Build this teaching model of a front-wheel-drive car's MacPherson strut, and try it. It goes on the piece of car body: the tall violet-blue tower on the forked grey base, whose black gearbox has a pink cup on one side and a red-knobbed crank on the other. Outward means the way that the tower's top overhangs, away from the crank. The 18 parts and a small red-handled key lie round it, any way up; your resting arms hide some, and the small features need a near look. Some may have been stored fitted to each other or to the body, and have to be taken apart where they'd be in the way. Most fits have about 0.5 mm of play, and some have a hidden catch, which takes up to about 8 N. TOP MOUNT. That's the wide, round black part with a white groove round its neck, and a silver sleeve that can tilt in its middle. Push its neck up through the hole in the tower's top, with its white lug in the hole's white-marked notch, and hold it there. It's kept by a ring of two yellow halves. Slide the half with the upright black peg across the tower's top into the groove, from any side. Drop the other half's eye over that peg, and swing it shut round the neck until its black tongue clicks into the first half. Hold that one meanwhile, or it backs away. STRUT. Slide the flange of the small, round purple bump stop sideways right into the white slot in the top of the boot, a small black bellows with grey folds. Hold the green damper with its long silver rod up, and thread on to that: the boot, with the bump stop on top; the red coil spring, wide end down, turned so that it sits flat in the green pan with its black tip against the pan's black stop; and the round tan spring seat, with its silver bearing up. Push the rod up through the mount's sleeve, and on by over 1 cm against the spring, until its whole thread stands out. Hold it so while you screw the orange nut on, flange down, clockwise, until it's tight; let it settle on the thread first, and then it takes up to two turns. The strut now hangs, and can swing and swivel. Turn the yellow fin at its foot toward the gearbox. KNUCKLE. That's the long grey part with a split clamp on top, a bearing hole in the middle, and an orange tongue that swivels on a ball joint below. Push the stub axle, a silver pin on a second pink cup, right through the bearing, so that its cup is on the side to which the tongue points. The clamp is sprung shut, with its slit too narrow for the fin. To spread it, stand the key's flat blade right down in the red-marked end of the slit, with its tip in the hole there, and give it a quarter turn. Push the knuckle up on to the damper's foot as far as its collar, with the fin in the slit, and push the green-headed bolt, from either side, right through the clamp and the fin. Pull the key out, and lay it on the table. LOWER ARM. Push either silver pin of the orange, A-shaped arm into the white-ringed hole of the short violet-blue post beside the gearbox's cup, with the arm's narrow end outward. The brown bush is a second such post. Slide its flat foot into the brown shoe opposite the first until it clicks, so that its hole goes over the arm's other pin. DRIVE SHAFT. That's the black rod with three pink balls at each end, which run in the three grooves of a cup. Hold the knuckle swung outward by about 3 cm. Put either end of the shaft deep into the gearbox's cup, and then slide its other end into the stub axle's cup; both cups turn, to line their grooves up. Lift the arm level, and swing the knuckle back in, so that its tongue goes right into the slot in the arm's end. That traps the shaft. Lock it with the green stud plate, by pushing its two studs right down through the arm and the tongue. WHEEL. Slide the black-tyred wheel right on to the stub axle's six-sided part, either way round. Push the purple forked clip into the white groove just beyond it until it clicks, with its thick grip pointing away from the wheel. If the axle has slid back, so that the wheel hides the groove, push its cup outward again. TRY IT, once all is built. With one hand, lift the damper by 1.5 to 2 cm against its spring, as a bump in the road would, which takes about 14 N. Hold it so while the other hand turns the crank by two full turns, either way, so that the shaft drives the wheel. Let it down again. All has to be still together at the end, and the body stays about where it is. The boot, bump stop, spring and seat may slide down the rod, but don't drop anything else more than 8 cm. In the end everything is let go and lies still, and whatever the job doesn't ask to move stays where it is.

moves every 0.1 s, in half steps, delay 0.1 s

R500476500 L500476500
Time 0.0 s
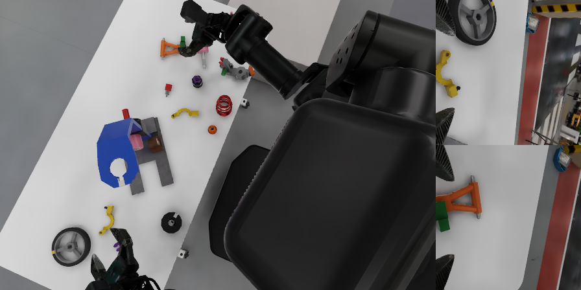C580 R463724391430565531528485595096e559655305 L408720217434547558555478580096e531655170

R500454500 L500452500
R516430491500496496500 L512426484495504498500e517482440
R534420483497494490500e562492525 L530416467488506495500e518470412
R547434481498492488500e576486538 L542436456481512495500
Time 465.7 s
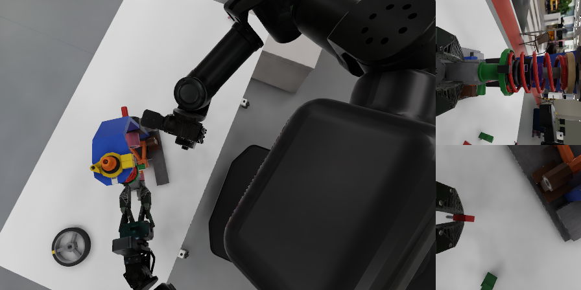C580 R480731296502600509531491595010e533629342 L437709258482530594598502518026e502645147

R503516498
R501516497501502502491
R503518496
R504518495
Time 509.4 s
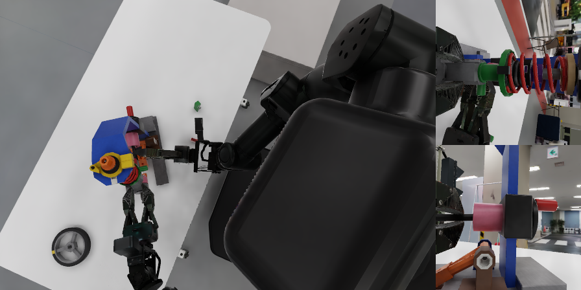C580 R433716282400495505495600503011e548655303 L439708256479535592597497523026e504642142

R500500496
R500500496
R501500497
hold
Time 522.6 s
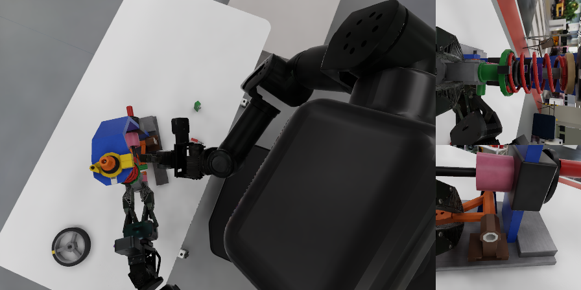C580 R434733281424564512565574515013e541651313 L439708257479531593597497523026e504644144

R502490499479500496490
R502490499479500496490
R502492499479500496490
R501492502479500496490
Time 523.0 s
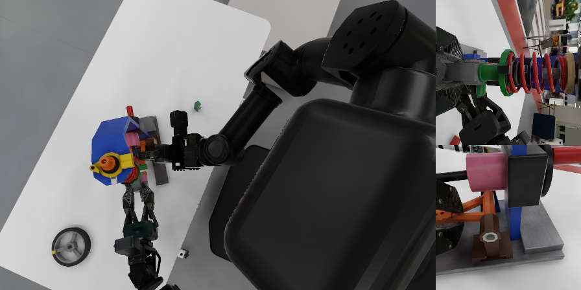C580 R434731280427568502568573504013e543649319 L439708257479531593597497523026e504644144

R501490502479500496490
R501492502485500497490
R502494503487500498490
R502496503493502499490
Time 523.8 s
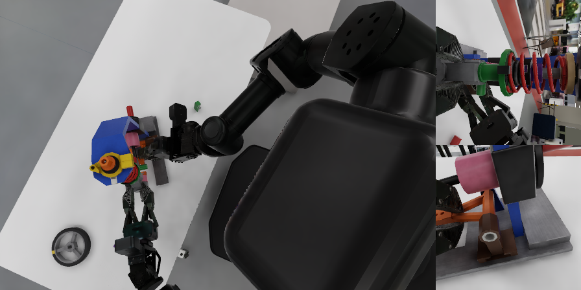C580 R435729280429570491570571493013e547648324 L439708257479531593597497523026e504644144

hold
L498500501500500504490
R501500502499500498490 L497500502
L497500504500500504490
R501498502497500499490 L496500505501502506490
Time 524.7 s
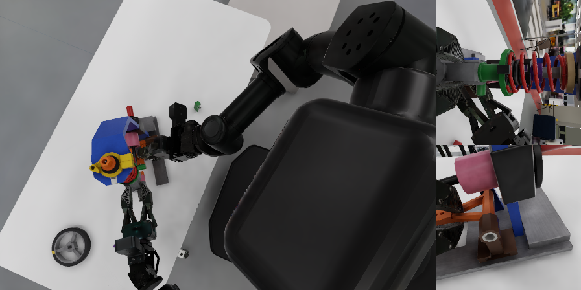C580 R435729280429570491571570492013e547647324 L438708257478530593597501523026e504644145

L504498503
L504498503
L504500503
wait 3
L500498504502498499490
R498500501497500499490 L499498507503498498490
L501500506
L500498504503500498490
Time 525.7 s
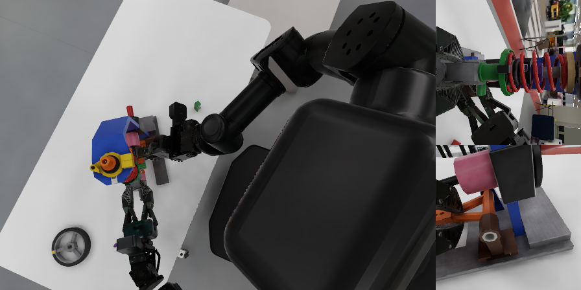C580 R435729280429570490571570491013e547647324 L438709258478529593597500523026e504645146

L500498504
hold
L497498502
L494498501501500502490
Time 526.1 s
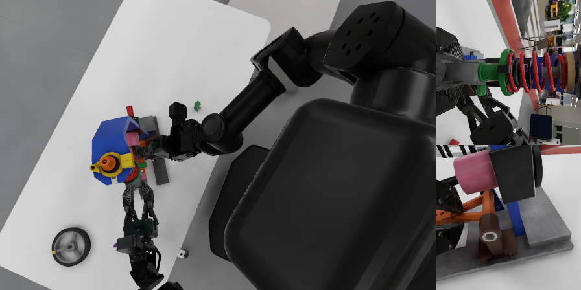C580 R435729280429570490571570491013e547647324 L438709258478529593597499523026e504645146

L494498501
L496498500
L497498502
L499498503
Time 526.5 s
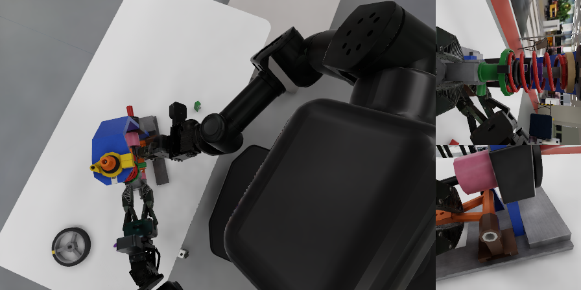C580 R435729280429570490571570491013e547647324 L438709259478528593597500523026e504645147

L499500503502500499490
L502500503
L501498502
L499498503
L498498501503500501490
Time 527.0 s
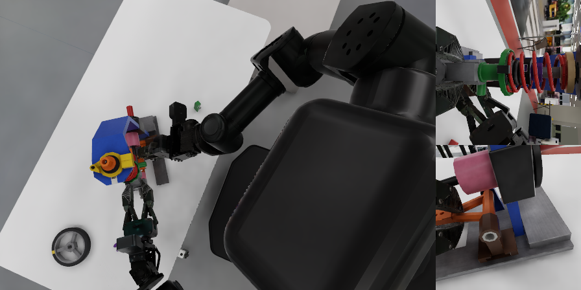C580 R435729280429570490571570491013e547647324 L438709259478528594597499523026e504645147

L497498502
L497500502
L497500502501500502490
hold
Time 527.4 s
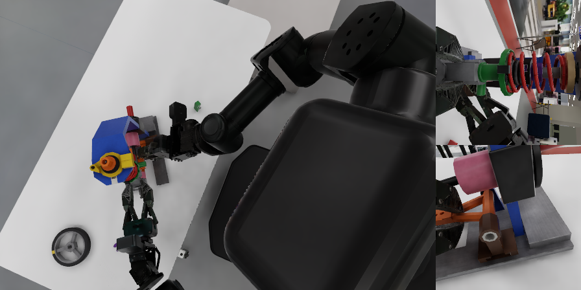C580 R435729280429570490571570491013e547647324 L438709259478527594597499522026e504646148

L499498503
L500498500
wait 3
R500500500497500499490 L498500501
L497500502503500501490
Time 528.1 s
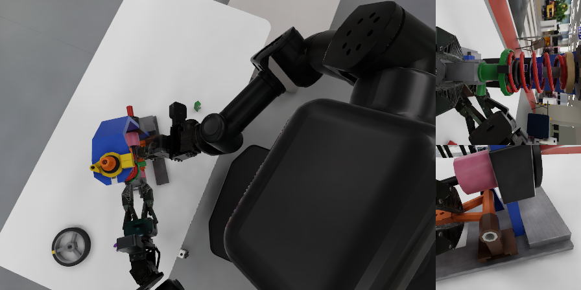C580 R435729280429570489571570491013e547647324 L438709260478526594597500523026e504646148

L497500504
L497500504
L497500504
hold
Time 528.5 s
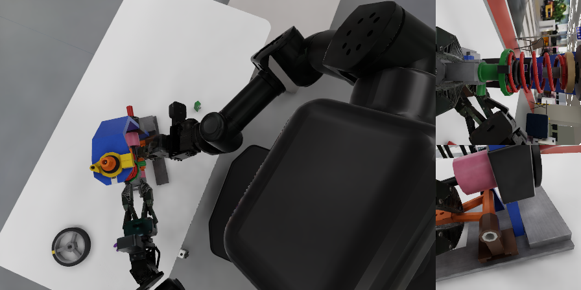C580 R435729280430570489571570490013e547647325 L438709260478525594597500522026e504647149

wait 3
R502502499
R502502499
R502502499500500500514
R502502499500500500509
R503502496500500500507
R499494487
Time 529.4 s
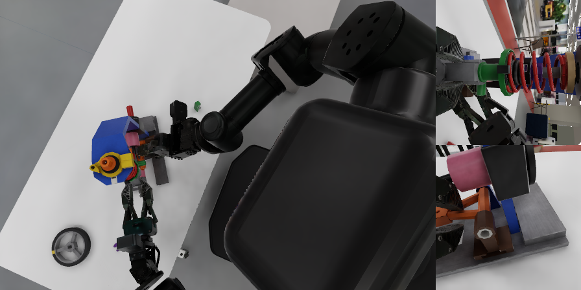C580 R435730282430571490571569490021e547647325 L437709260478525594597500522026e504647149

R498494488
R497496490
R498496492
R500498496
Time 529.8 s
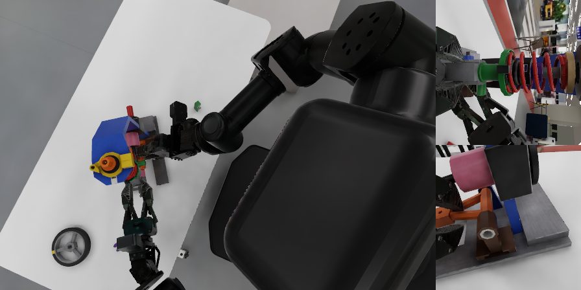C580 R435730281430570490571569490021e547647325 L437709260478525594597500522026e504647150

hold
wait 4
L500500500503500501490
L500502500
L501502502
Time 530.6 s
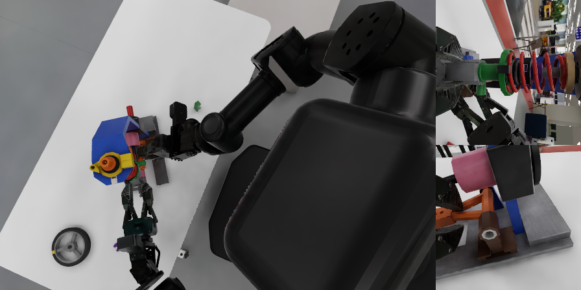C580 R435729280430570489571570490021e547647325 L437709260478524595597500522026e504647150

L501502502503500501490
L500502504
hold
hold
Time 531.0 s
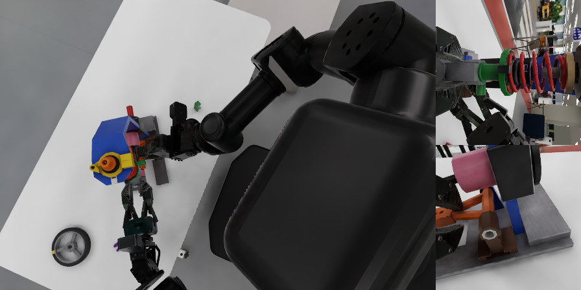C580 R435729280430570489571570490021e547647325 L437709261478523595597500523026e504648151

L501502502
L501502502503500501490
L501502502
L501502502
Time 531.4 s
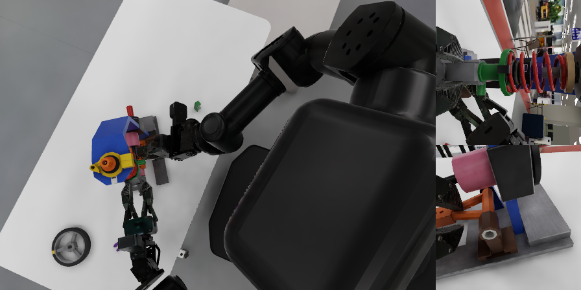C580 R435729280430570489571570490021e547647325 L437709261478522595597500523026e504648152

L502502503502500499490
hold
L501500502503500501490
L499500503
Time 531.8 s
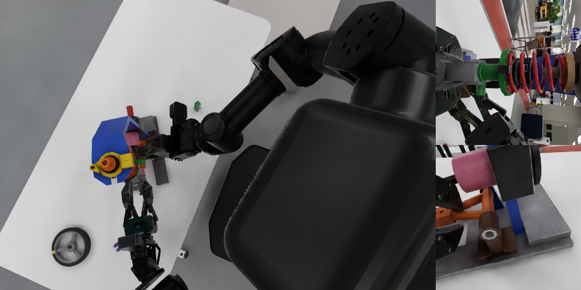C580 R435729280430570489571570490021e547647325 L437709261478521595597500523026e504648152

hold
hold
L501500502503500501490
L501500502
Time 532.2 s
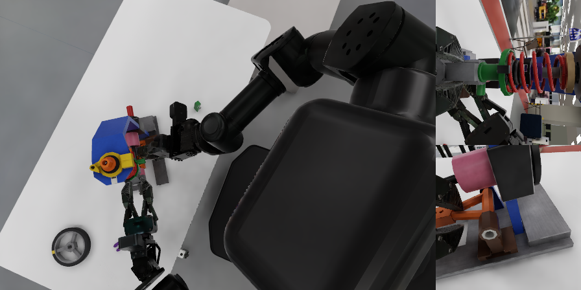C580 R435729280430570489571570490021e547647325 L437709262478521595597500523026e504649153

hold
hold
hold
hold
hold
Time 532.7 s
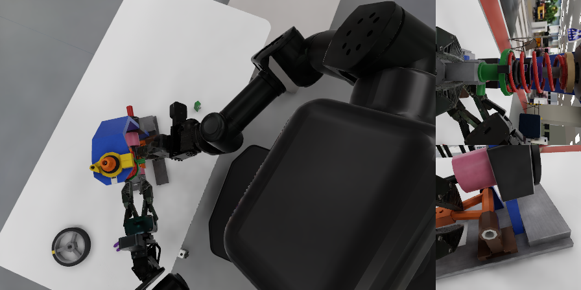C580 R435729280430570489571570490021e547647325 L437709262478520595597500523026e504649154

L501502502
L502502503
L502502503499502498490
L502502503
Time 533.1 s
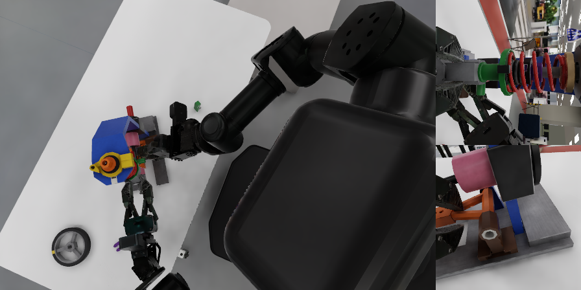C580 R435729280430570489571570490021e547647325 L437709262478520595597500523026e504649154

hold
L500502500
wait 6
R510488501
R520478503
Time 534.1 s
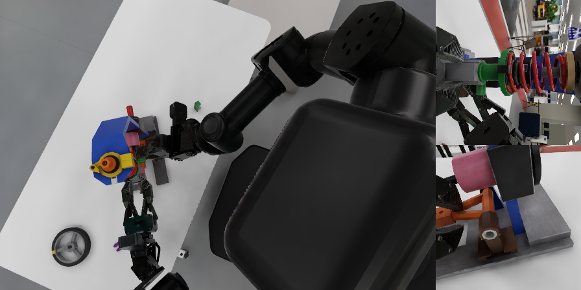C580 R435729280430570489571570490021e548647325 L437709262478520596598500522026e504649154

R537468509501498497500
R551462513
R553474534505490493500
R557494549509480488500
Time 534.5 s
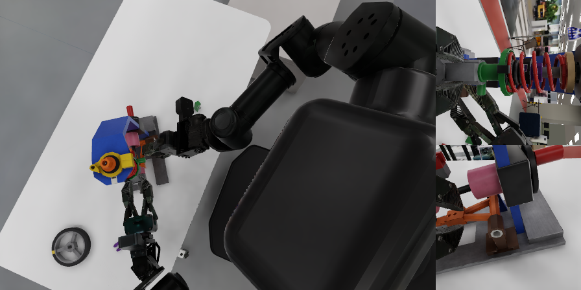C580 R443722281431571487572569492021e553644331 L437709262478520596598500522026e504649154

R540498556510484490500
R537498555510484490500
R543498552509480488500
R536500556510484490500e523464537
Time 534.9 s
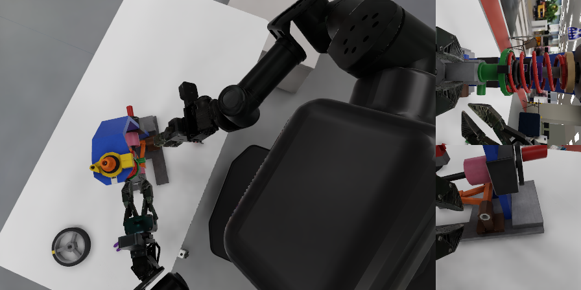C580 R453722290439578483578562507021e558636342 L437709262478520596598500522026e504649154

R536500556510484490506e521464534
R543500556509480488506
R537500557510484490500
R533498559511484491500
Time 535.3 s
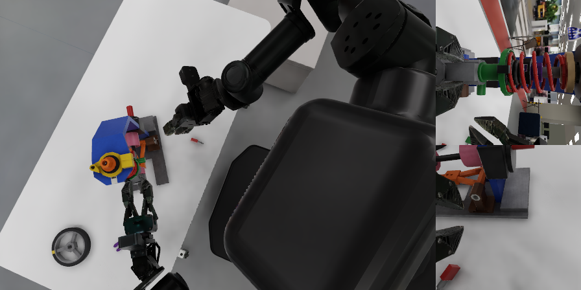C580 R461722300448583480580555522026e562628349 L437709262478520596598500522026e504649154

R543500556511480487500
R537500557512484489500
R535500558510484490500
R544502558511482487500
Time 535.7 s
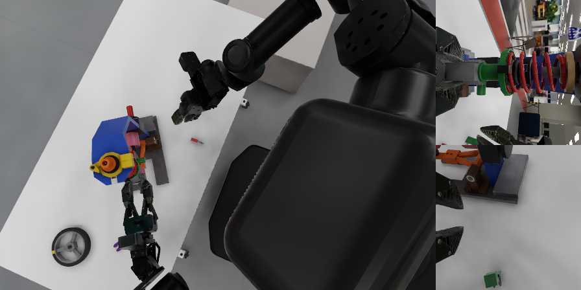C580 R470722309458588479580547537027e564620355 L437709262478520596598500522026e504649154

R534500561510486490500
R529500552510486492505
R530500550510486492505
R527500544509488491500
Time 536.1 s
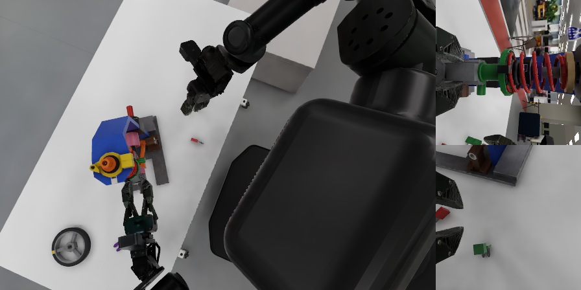C580 R478723318467592480578539549029e565614358 L437709262478520596598500522026e504649154

R519500538508490493500
R511498528505494497500
R511500524504496495500
R512500521504496495500
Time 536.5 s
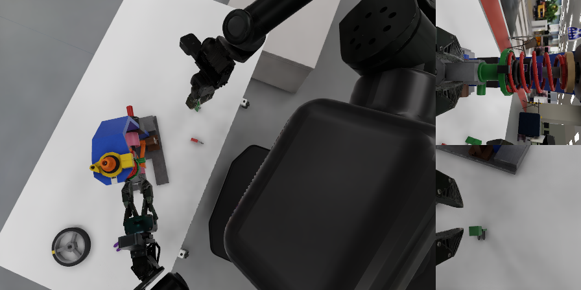C580 R482723323473594481576533556031e565611359 L437709262478520596598500522026e504649154

R509500520503496498500
R509500520503496498500
R508500518503496498500
R506498519503496498500
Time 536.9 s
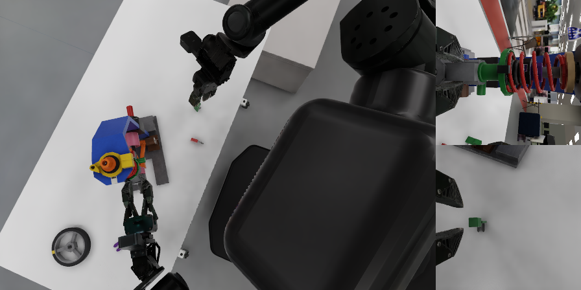C580 R484723326475595482575531559031e566610359 L437709262478520596598500522026e504649154

R507500517
R502500512
R499500507
R498500505
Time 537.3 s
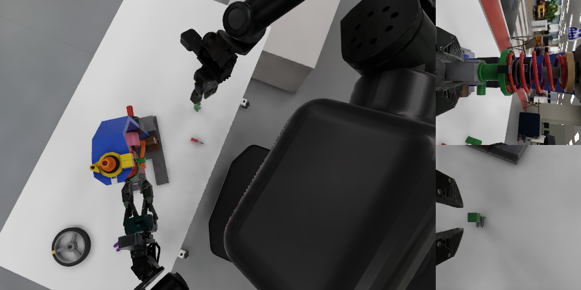C580 R485723328476596482574530561031e566610360 L437709262478520596598500522026e504649154

R498498505
hold
hold
hold
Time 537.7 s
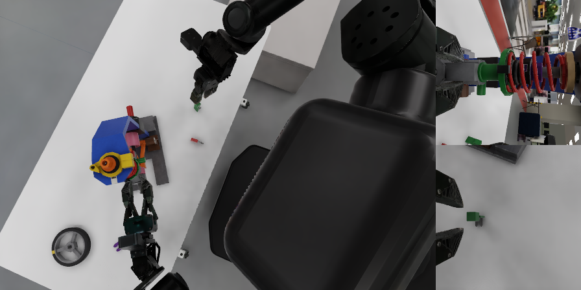C580 R485723328476596483574529561031e566610360 L437709262478520596598500522026e504649154

hold
R492514502501500497500
R486526503
R487518498
R493518495497498499500
R493522495
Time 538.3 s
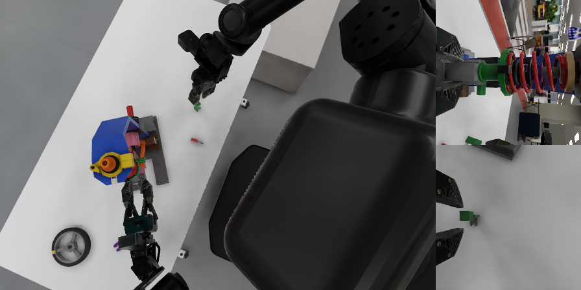C580 R483726329478596483574528561031e563612359 L437709262478520596598500522026e504649154

R493522495
R494518494
R494516494
R495512496
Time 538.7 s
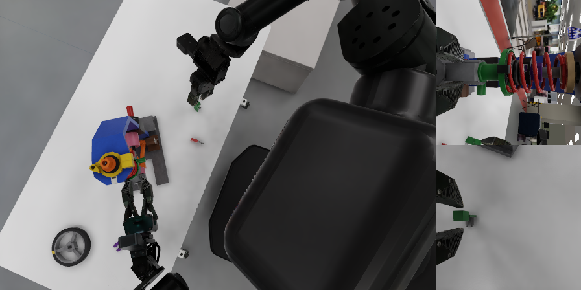C580 R482730329478596482574528561031e561615358 L437709262478520596598500522026e504649154

R496512493
R496514493
R496514493
R498508497
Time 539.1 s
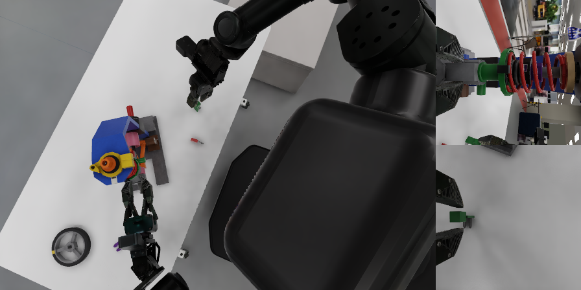C580 R481732328478596482574529561031e560616357 L437709262478520596598500522026e504649154

R501504497
R501502497500500500469
R501502497500500500469
R501502497500500500478
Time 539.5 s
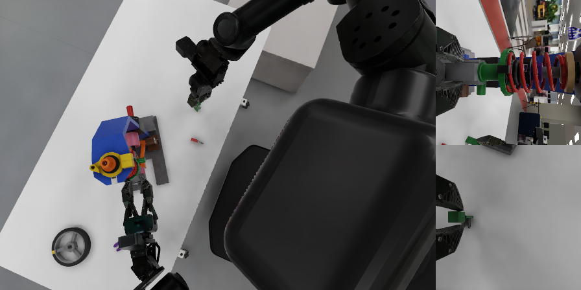C580 R481733328478596482574529561019e559617357 L437709262478520596598500522026e504649154

R501502497500500500485
R501502497500500500485
R502502499500500500485
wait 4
R502486499
R502470499
R490456490496504509490
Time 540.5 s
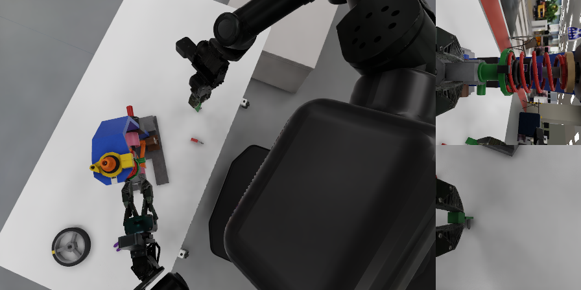C580 R482732327478596482574528561016e560616357 L437709262478520596598500522026e504649154

R477448479492506518490
R477468463489508525490
R473488456486510528490
R477498451485510527490
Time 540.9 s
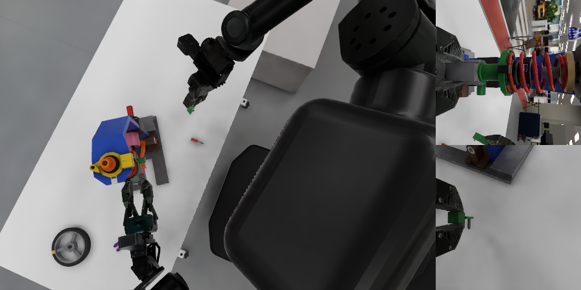C580 R476724322463590477571544555016e565613358 L437709262478520596598500522026e504649154

R477500451486510528490
R475500447484510529490
R480502443483510528490
R477502446485510527490
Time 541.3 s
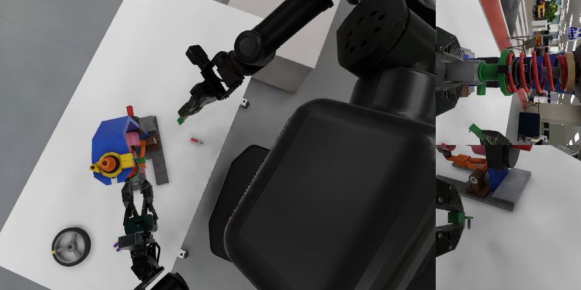C580 R469723312441576472563564544016e568617356 L437709262478520596598500522026e504649154

R477502446483510528490
R476502449484510529490
R476506449485510527490
R475504447485510527490
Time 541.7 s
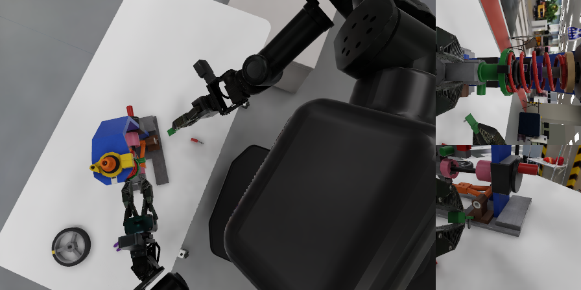C580 R463722302424558469549581532016e569626350 L437709262478520596598500522026e504649154

R474502448484510529490
R475504447484510529490
R475506450485512527490
R472504449485512527490
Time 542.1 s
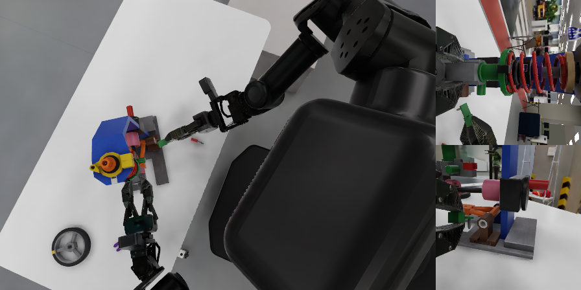C580 R456721292411535470531593519016e568637341 L437709262478520596598500522026e504649154

R472502454485510527490
R482502471491506517490
R485504481493506513490e494528456
R481498483493508516490e492528452
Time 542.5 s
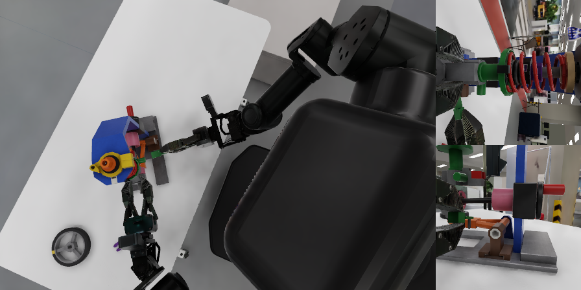C580 R452721283405518473516598509016e565646329 L437709262478520596598500522026e504649154

R485502476491506512490
R488502482494504510490
R489500492497504506490
R489498492497504506490
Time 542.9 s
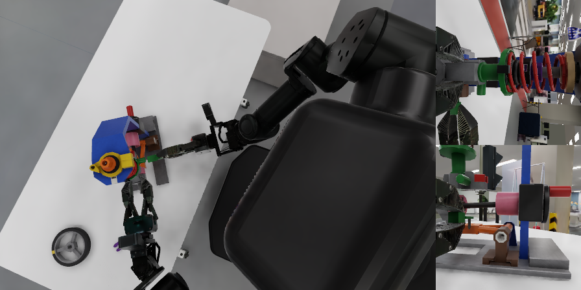C580 R450721279403508475507600504016e562650321 L437709262478520596598500522026e504649154

R490498494496504509490
R490500490495504507490
R488500491495504507490
R490498494497502506490
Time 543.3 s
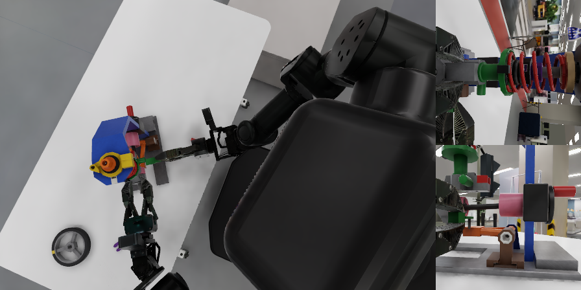C580 R448721277403502478502600501016e560652316 L437709262478520596598500522026e504649154

R491500500
R494498506
R496496505
R496496505
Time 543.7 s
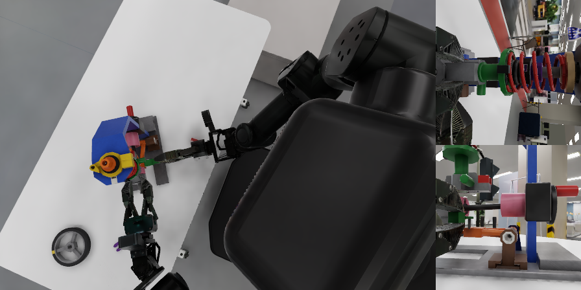C580 R447721276402500478500600501016e559653314 L437709262478520596598500522026e504649154

R496496505
R497498504
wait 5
R495500498
R491498496
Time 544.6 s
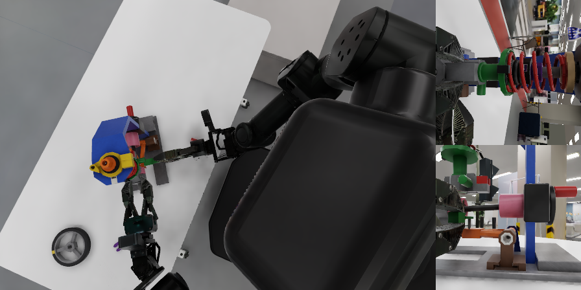C580 R447721276402500478500600500016e559653314 L437709262478520596598500522026e504649154

R485500494501502502490
R483500491
R487500493
R487500498
